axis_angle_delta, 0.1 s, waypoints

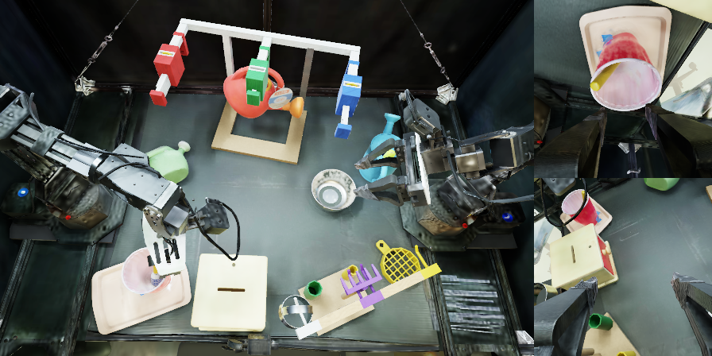R -49 -174 318, 4 86 -51, 91 -24 -33, 62. L -157 205 199, -9 26 -96, -94 -33 0, 33. Camera -317 -1 840, 45 -1 -89, 2 -100 2

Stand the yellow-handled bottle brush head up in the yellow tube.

right position: 0.0 0.0 -0.1; rotation: 0.04 -0.47 -0.88 0.4
left position: 1.4 0.4 -0.4; rotation: -0.21 0.93 0.29 5.0; gripper: 3.4
